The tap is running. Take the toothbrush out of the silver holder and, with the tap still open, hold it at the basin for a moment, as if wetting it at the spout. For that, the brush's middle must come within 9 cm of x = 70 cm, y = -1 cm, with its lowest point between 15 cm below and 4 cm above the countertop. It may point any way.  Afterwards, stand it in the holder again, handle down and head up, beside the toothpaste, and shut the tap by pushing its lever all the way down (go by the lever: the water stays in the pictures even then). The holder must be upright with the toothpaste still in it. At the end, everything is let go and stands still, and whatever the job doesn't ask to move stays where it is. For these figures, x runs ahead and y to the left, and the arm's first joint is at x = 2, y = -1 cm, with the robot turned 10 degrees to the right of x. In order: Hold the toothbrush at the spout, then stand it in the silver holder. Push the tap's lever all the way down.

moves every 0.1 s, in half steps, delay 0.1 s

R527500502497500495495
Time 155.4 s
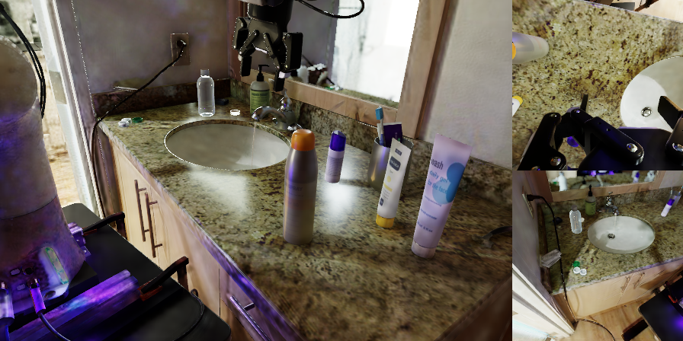C527 R504540413489599510433486572089e409442351

R555502504497498491495
R584502506494496486488
R605504504491496483492
R614506503491494483494
R618506502489494480491
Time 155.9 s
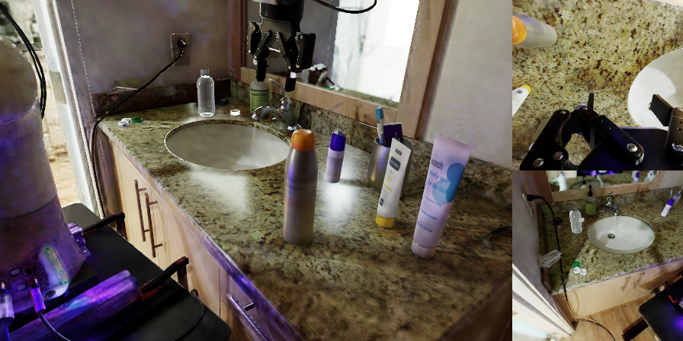C527 R512540414495600508432491573076e413442354

R621504501489494480491
R621504501489492480494
R621502499489492480492
R621502499489492482491
R622502497489492482493
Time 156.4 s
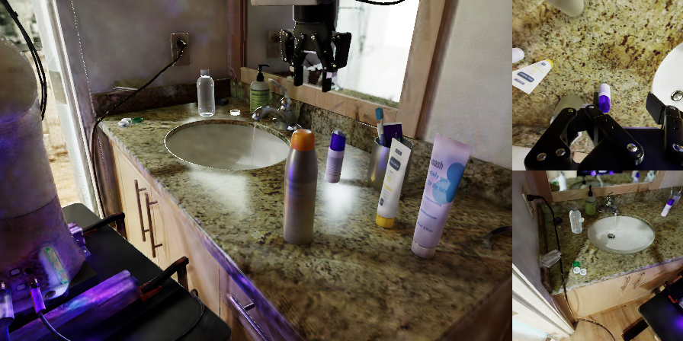C527 R531541416507600503430502571061e422442363

R620502498489492482492
R611502498491494483492
R599502498490494484494
R584502498491494487500
R570500496493494489500
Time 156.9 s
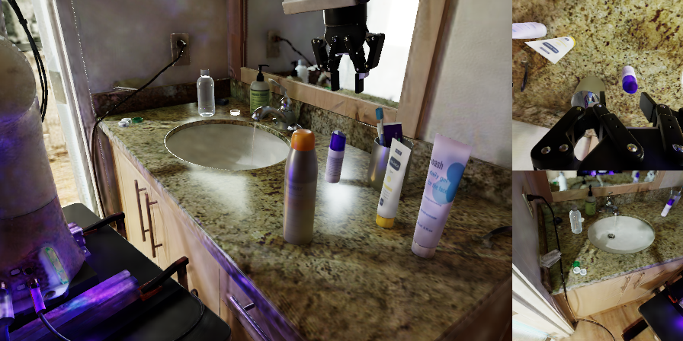C527 R548541417516599499429512570050e431444370

R560498495495494490500
R552498495495494490500
R546496493494494492500
R542498494496494493500
R542498494496496493500
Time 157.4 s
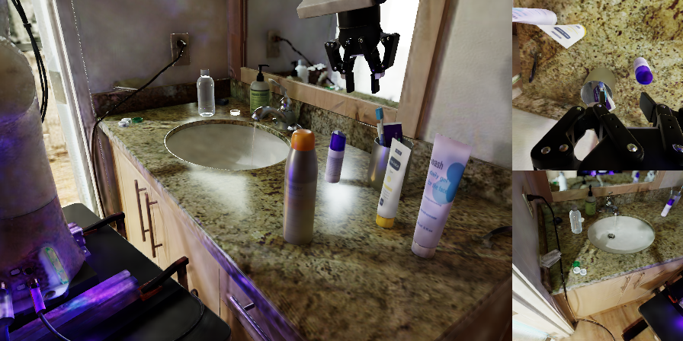C527 R555542418520598497429516569050e435446374

R540498493496496493500
R540498493496496493500
R533498493495496494500
R528498492495496494500
R523498492495496496500
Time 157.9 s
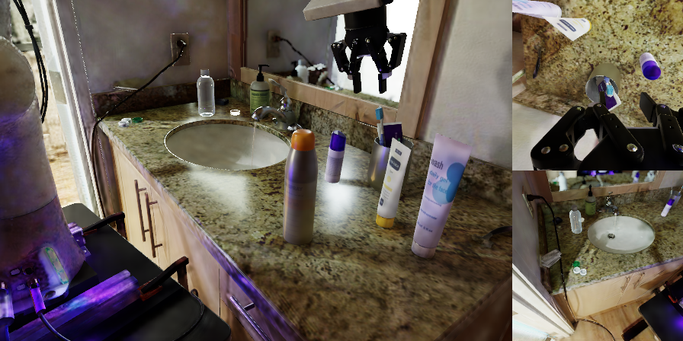C527 R558542418522598497430518569050e437447375

R519496491497496497500
R519496491497496497500
R517496491497496497500
R515498492
R510500495
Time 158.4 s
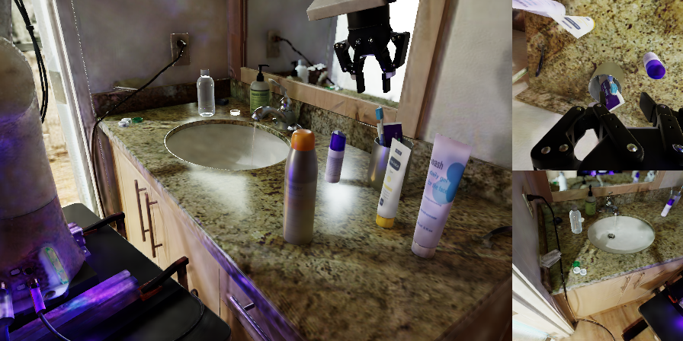C527 R560542417523597496429520568050e438447376

R506500500
hold
hold
hold
hold
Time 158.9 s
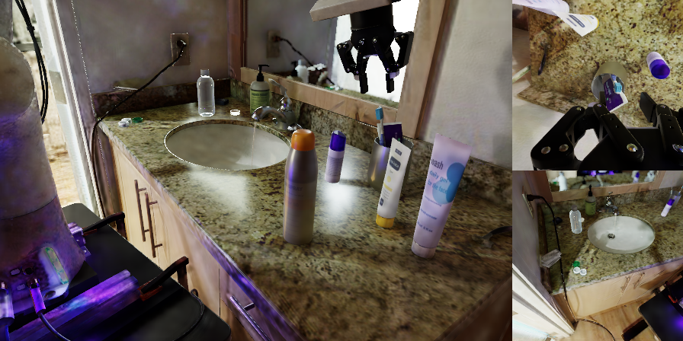C527 R561542417524597495429521567050e439448376

hold
R502518499
R507536498
R511550497
R509556497
R507552498
R502544499
R498528499
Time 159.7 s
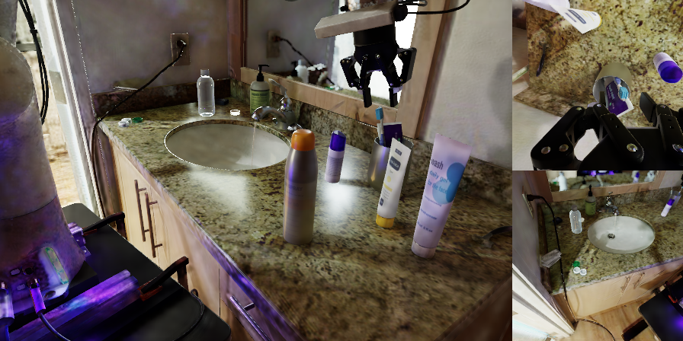C527 R564549416524597494429522566050e442450379

R496522501
R493518502
R493520502506500502500
R493522502506500502500
R493526502506502502500
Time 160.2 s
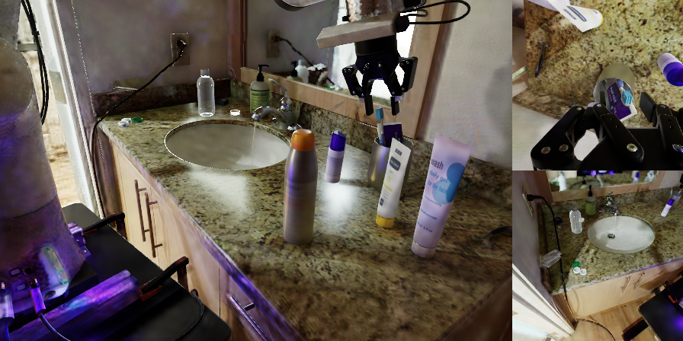C527 R565553416525597493428523566050e444451380

R493522502506502502500
R491516502506502502500
R491510503505502504500
R489506503505502504500
R489506503505502504500
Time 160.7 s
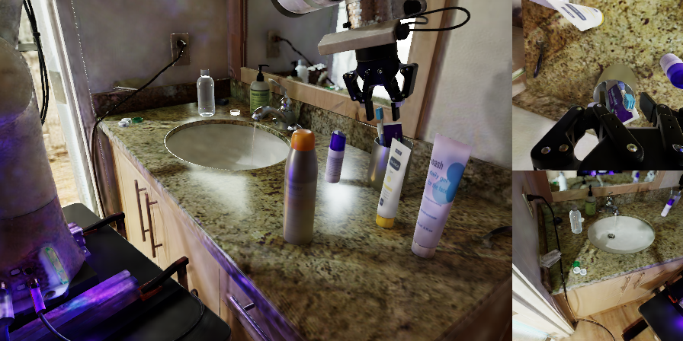C527 R566555416525597493428523566050e445451381

R489506503506502502500
R489504501
R491504502
R494500500
R494498500
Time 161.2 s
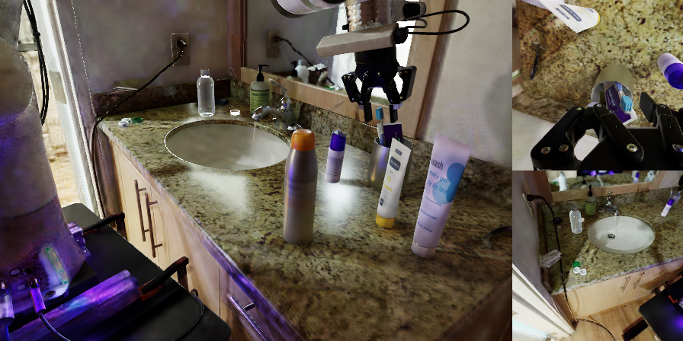C527 R565556416524597495429521567050e445451381

R496496501
R496494501
R496494501
R498496501
hold
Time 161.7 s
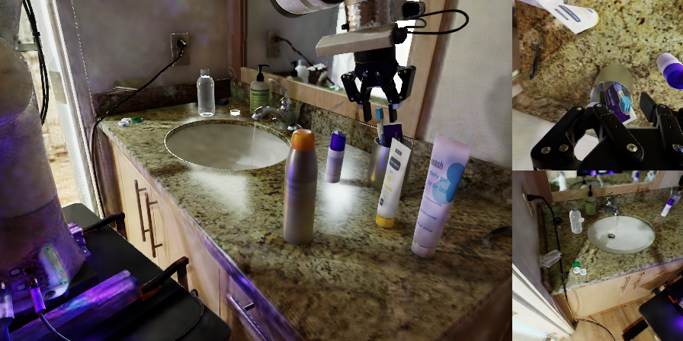C527 R565556416524597495429521567050e444451381

hold
hold
hold
R500502500499500502460
R500500500499500502460
R500500500499500502460
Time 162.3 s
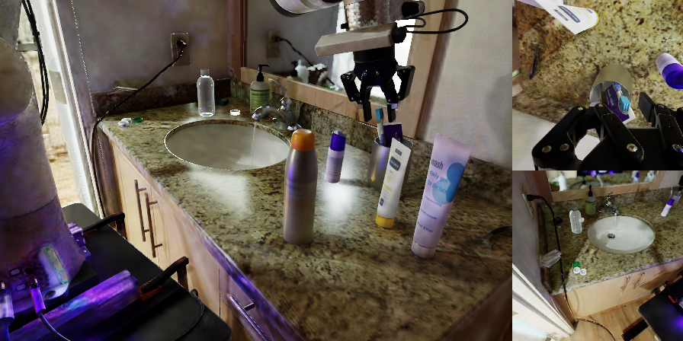C527 R565556416524597496429521567042e444451380

R500500500499500502463
R500500500499500502472
R500500500499500502481
R501500498499500502489
R501500498499500502490
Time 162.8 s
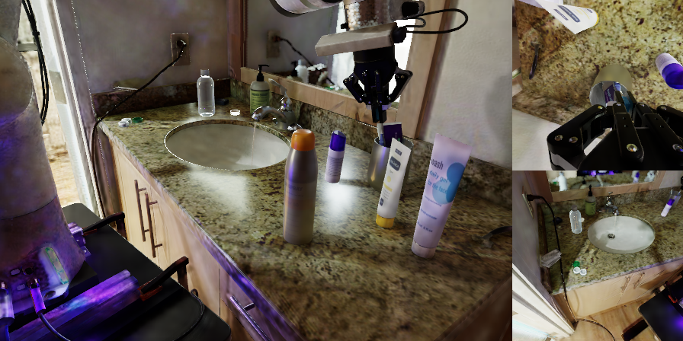C527 R565556416524597496429521567011e444451380

R501500498499500502490
hold
hold
hold
hold
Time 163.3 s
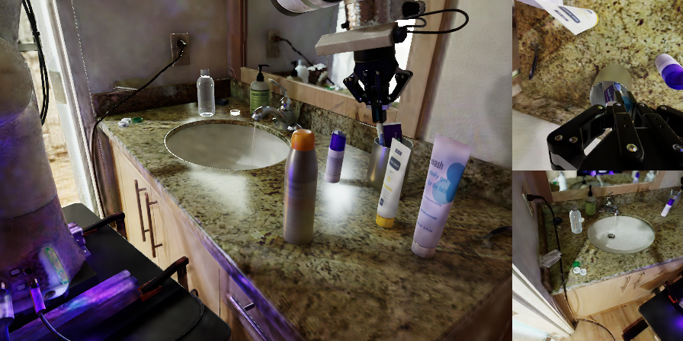C527 R564556416523597496428520567011e444451380

R505484504
R508468507499500502490
R508446507
R506428508
R500398506
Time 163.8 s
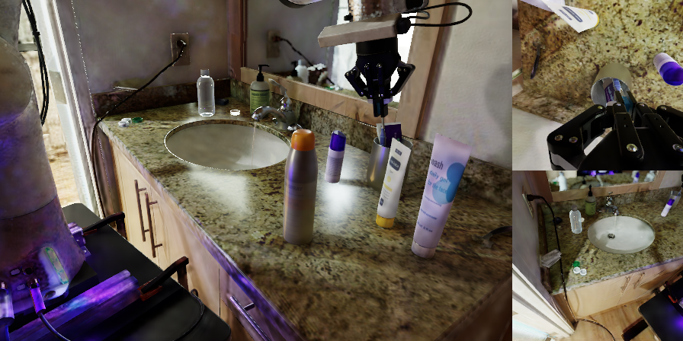C527 R565552417522597495428519567011e444451380

R492372506
R486352504
R480340502
R461360526
R444384548
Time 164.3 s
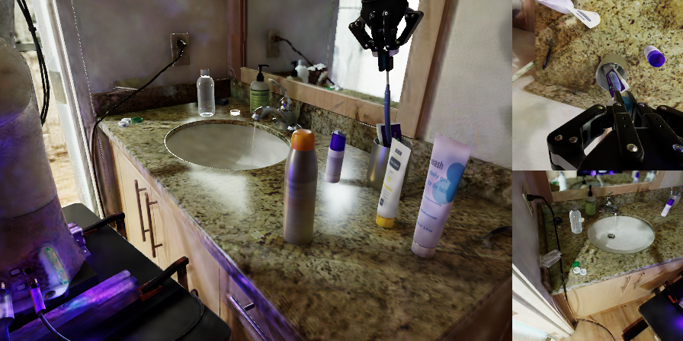C527 R563528418521598497428517567011e439448376

R434436566495502496490
R433478570493504496490
R436506568493506496490
R455516545495508496490
R451522539501506498490
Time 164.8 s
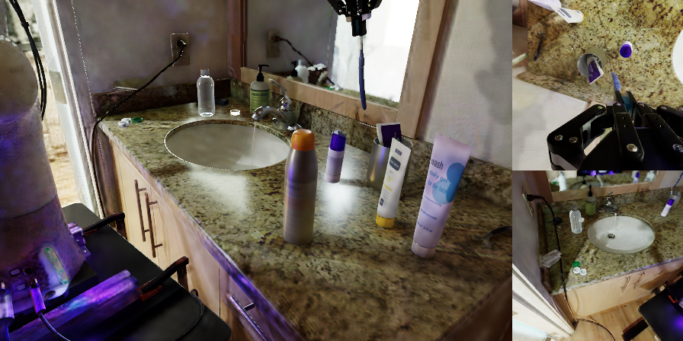C527 R551517432520598497426517565011e433446375

R447524538504506499490
R436528546508506500490
R429532556515504500490
R427538562518504501490
R428542560522504502490
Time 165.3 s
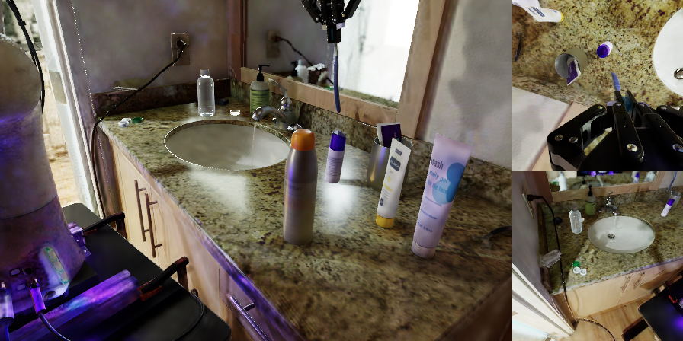C527 R541521441516599499425513565011e431445375

R446534542519504499490
R447534543519504499490
R444536546519504499490
R435540556520504502490
R447534545516504501490
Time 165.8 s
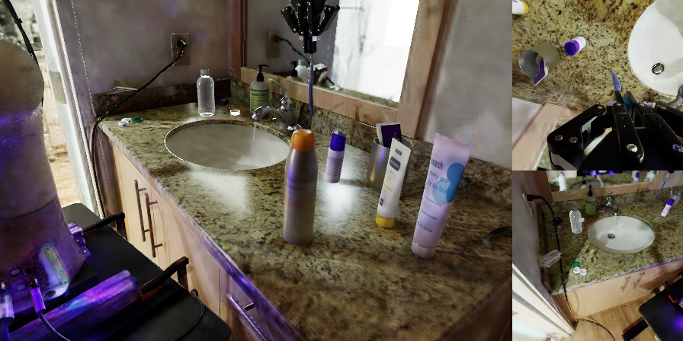C527 R531528451512599510423503564011e428444374

R447536545516504501490
R446538547519506499490
R438542552520504502490
R450534541516504501490
R448534541516504501490
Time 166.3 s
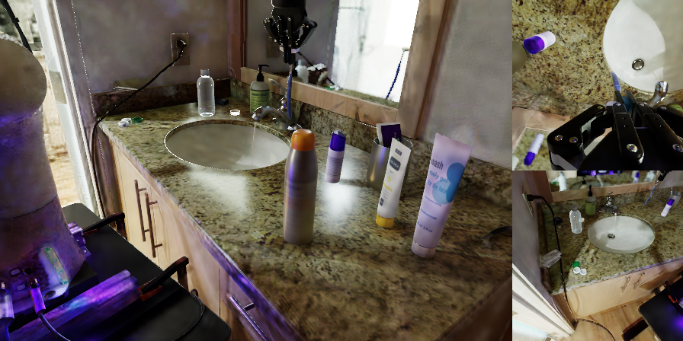C527 R521534460508598518422495563011e426444373

R447536545518504501490
R441542551520502502490
R452534540517502499490
R456542537520500502490
R456550537524498503490
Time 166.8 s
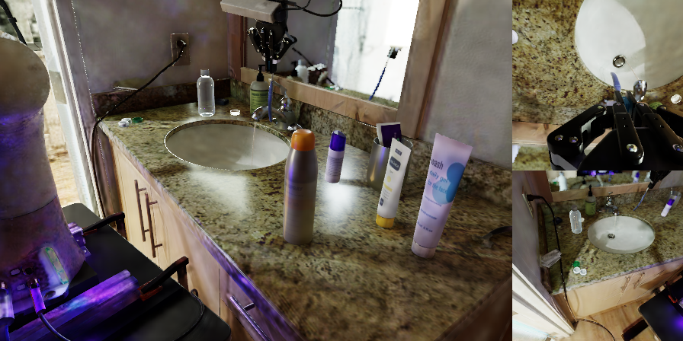C527 R510541471503596528423484562011e425444375

R457556537526498504490
R463566541516500501490
R467572547509502497490
R477562543504502495490
R485564542502504494490
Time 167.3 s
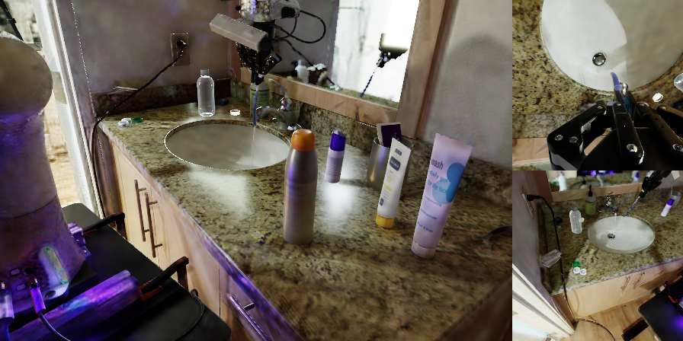C527 R501551479497592539422474557011e425444377

R495562536502504494490
R502560530502504494490
R505554526502504494490
R510546524502504494490
R513536521502504492490
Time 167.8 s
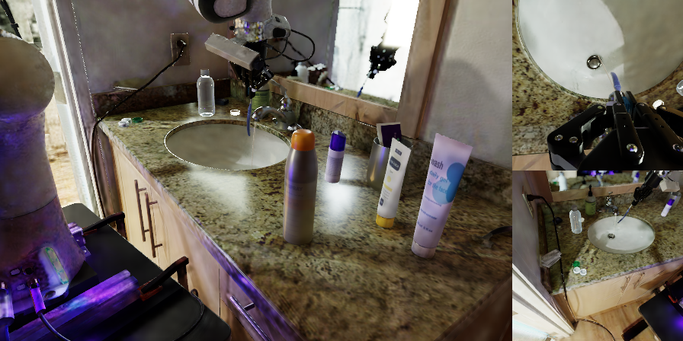C527 R498561485497592539423473557011e428446384

R513528519502504492490
R514524517502504492490
R514522515502504494490
R514522515502502494490
R514524515502502494490
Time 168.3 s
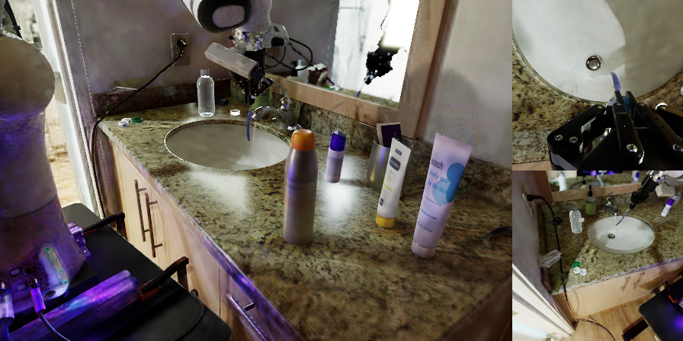C527 R497566487497592539423473558011e430448387

R515520513502504494490
R514516510500504492490
R514510508500504492490
R512506508500504492490
R513504506502504494490
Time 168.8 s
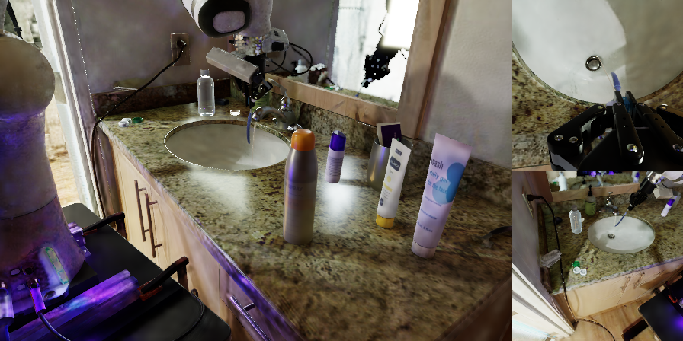C527 R498568488497592539423473557011e431449389

R513504504502504494490
R511504503
R508504502
R504502499
hold
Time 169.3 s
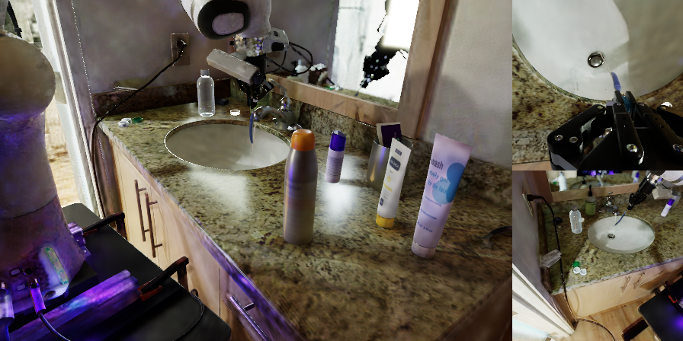C527 R499569489500592540422475558011e431449390

hold
hold
hold
hold
hold
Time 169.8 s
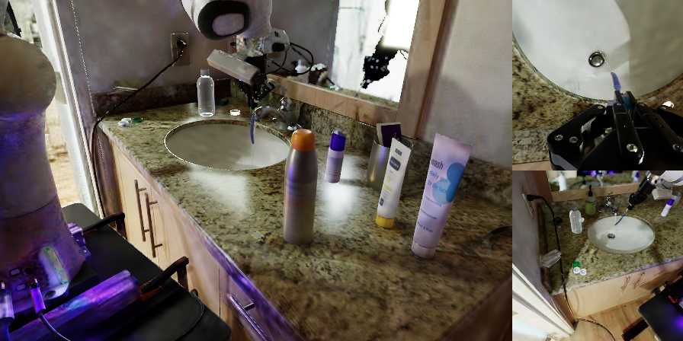C527 R500569489501592540423475558011e431449389

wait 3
R500474487
R500448473
R509412448
R513388422
R527380402490498499490
R540382389484500499490
R545408392480502498490
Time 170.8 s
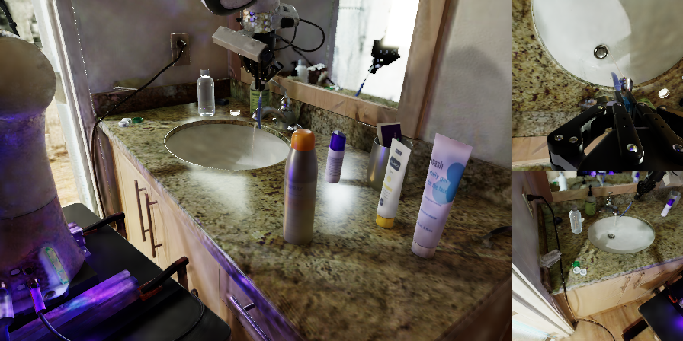C527 R505553482502592540423476559011e427446381

R549430406480502498490
R554450418480502498490
R538472443484500499490
R544474444484500499490
R547470441484500499490
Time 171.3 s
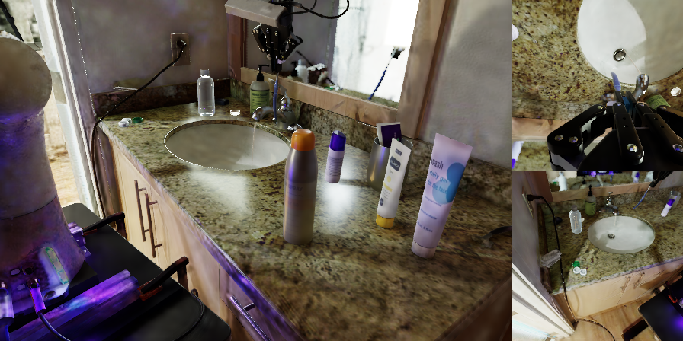C527 R515540467505594533423482562011e425443372

R558462432482502499490
R548470444484502499490
R551468442484502499490
R554468439482502499490
R562466433480502498490
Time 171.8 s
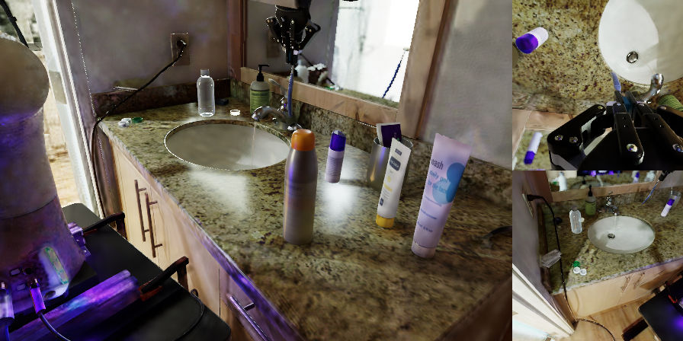C527 R523533459506596527424487563011e426443371

R552474445482502499490
R556476446482502499490
R559474443482502499490
R568470435480502498490
R556476446482500499490
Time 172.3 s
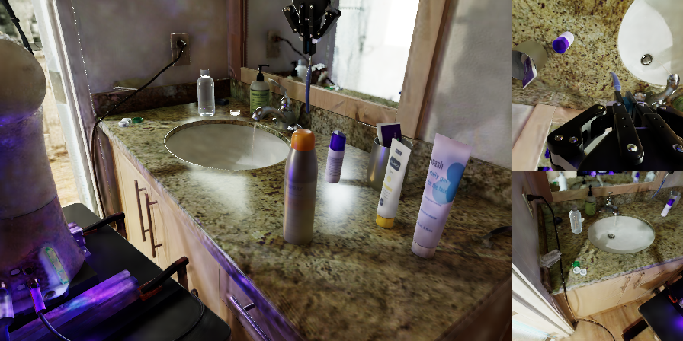C527 R533527449508598520425493566011e427444372

R559476443482500499490
R562474441480498498490
R570470433478498498490
R558476444480498498490
R560478441484496499490
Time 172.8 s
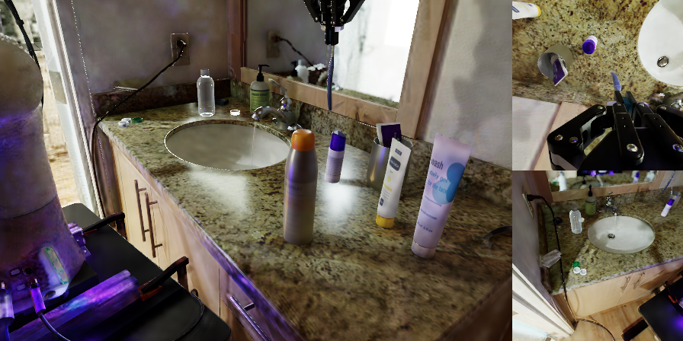C527 R541521441510599513427499568011e430445373

R563482435484496499490
R571480423484496499490
R559486436485496500490
R559490434489496501490
R560492432491494503490
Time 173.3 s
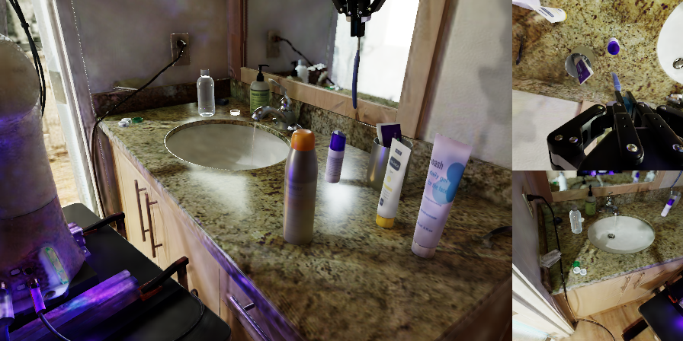C527 R552517431512599508428503569011e434446375

R567494424491494503490
R554496439493494504490
R546514451495494503490
R539528462497494503490
R535536467497494503490
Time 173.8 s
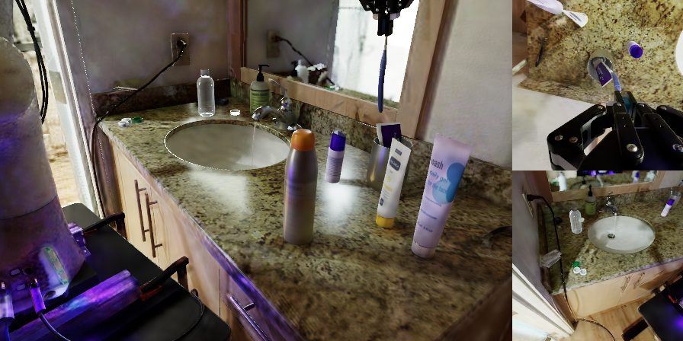C527 R562515420513599505428506569011e439448376

R534532471497494503490
R530532478
R523530486
R519528491
R517526493
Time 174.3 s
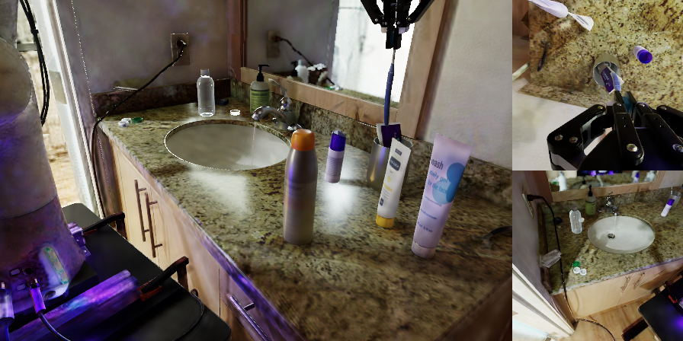C527 R565521416511599503427506568011e443449377

R513526491
R511528491
R509528490
R507524490
R507520490
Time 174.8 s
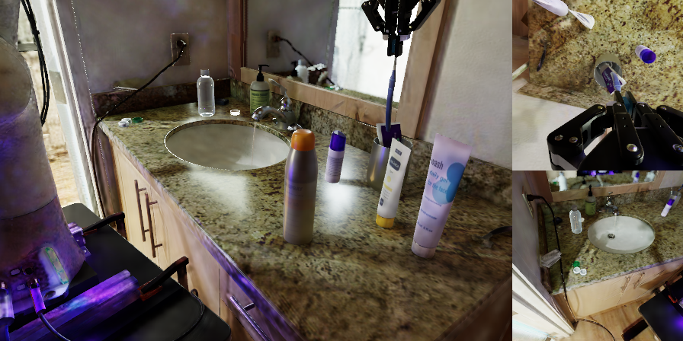C527 R566524416511599503427506568011e444450378

R505514489
R505512489
R505512489
R505512491
R504510493
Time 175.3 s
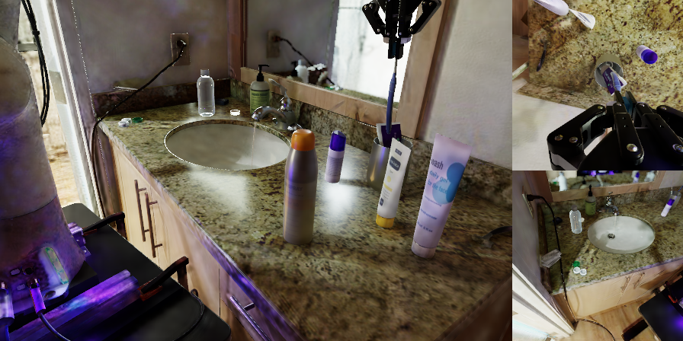C527 R566525416511599503427506568011e444450378

R501508496
hold
hold
R499498504
hold
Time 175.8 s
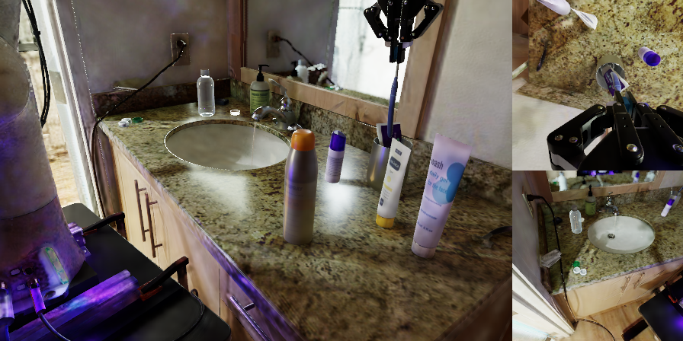C527 R567526415511599504426506567011e444450378

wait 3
R498516499
R497536497
R497564497
R497586497
R498596499
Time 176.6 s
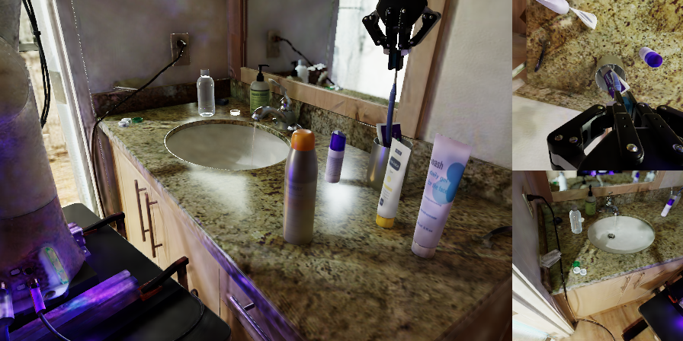C527 R567531415511599504426506567011e445451378

R500590500
R500574500
R500558500
R500546500
R500538500
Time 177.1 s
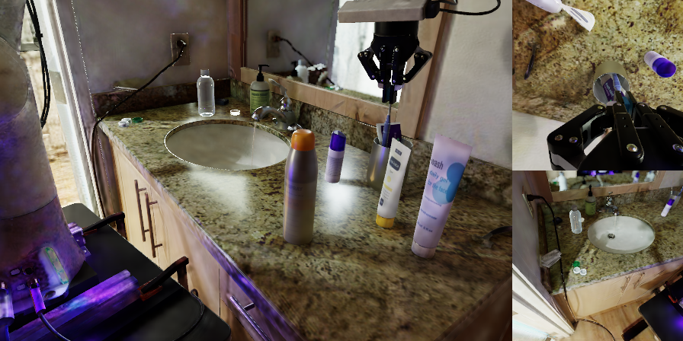C527 R567546415511599503426506567011e447452380

R500532500
R500526500
R502524501
R502524501
R502524501
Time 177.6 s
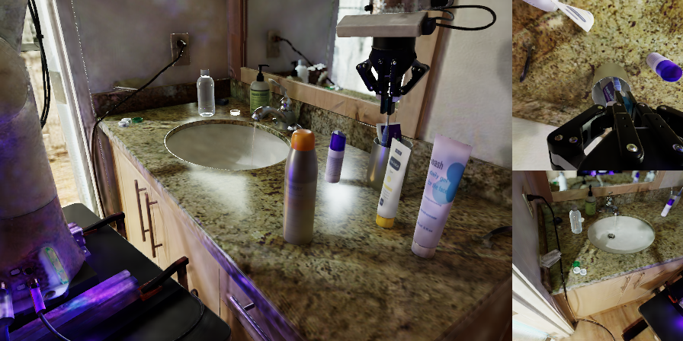C527 R567551415511599504426506567011e448453381

R500524500
R500518500
R500512500
R500508500
R500506500
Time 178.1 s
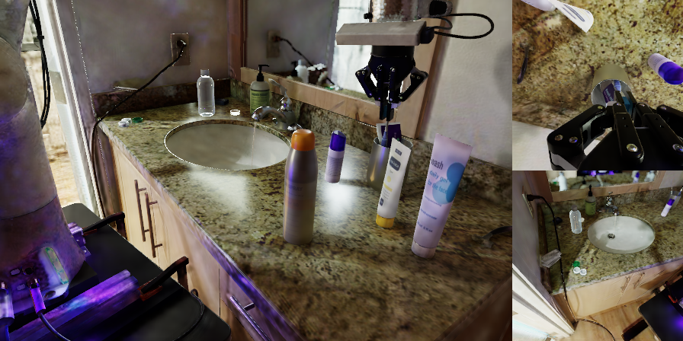C527 R567554415511599503426506567011e449454381

R500504500
hold
hold
hold
R500500500500500500532
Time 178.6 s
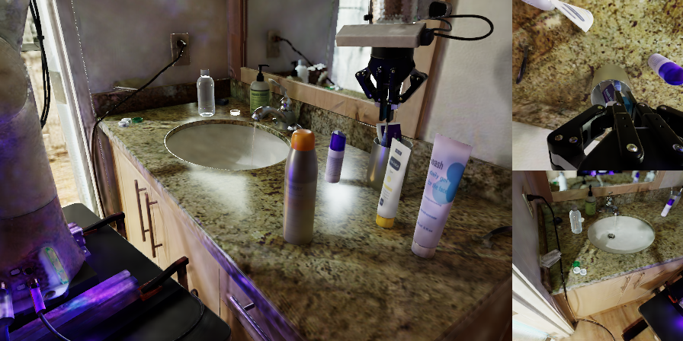C527 R567554415511599504426506567011e449454381

R500500500500502500532
R500500500500502500530
R500500500500500500521
R500500500500500500513
hold
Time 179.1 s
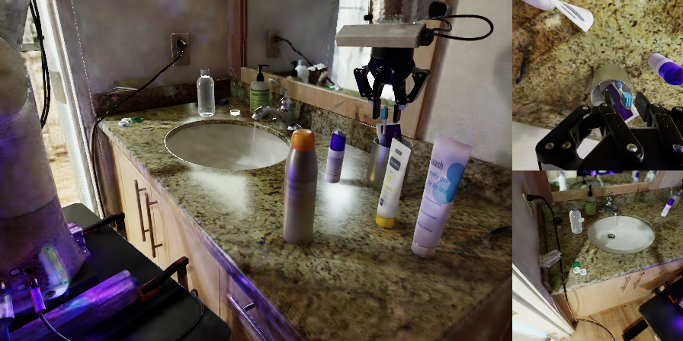C527 R567554415511599504426506567040e449454381

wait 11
R496470499
R494442498
R484400506
R471366512
R458388535499502502494
